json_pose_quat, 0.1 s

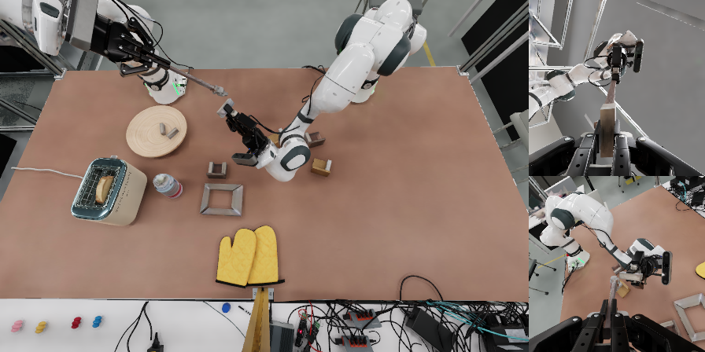R 387 -225 549, -11 74 -67, 92 -18 -35, 8. L 410 -95 405, -34 -58 74, 38 63 67, 18. Camera 828 28 931, -35 -1 -94, 0 100 -1
{"right": {"position": [0.387, -0.225, 0.549], "rotation": [0.364, -0.745, -0.528, -0.185], "gripper": 0.008}, "left": {"position": [0.410, -0.095, 0.405], "rotation": [0.899, 0.348, -0.095, -0.249], "gripper": 0.018}}

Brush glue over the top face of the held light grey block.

{"right": {"position": [0.385, -0.225, 0.549], "rotation": [0.371, -0.741, -0.524, -0.196], "gripper": 0.000}, "left": {"gripper": 0.000}}
